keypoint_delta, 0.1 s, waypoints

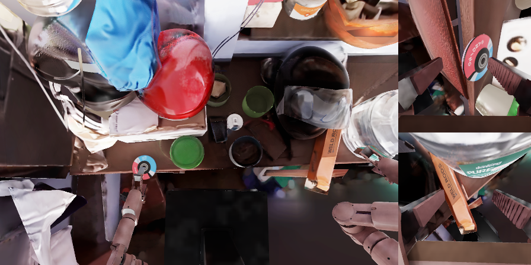R 545 812 37, 1 95 32, 73 21 -65, 81. L -214 947 -23, 5 75 66, 5 -66 75, 78. Camera 947, 0 99 15, 100 0 0

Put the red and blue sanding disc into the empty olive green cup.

R500500500 L500508490499488495503457558
